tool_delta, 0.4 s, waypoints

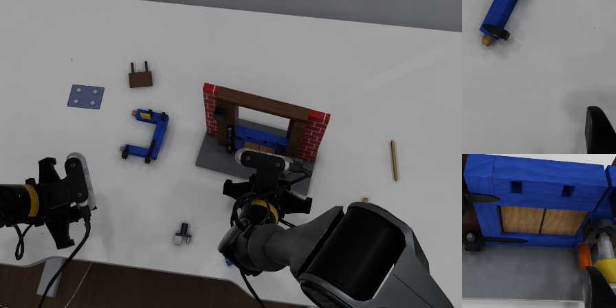R 76 825 312, 25 65 72, 96 -8 -26, 16. L -248 821 265, 39 87 30, 27 21 -94, 19. Camera 886, 0 92 40, 100 0 0

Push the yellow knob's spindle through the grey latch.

R506499505499500501484 L500500500500500500501
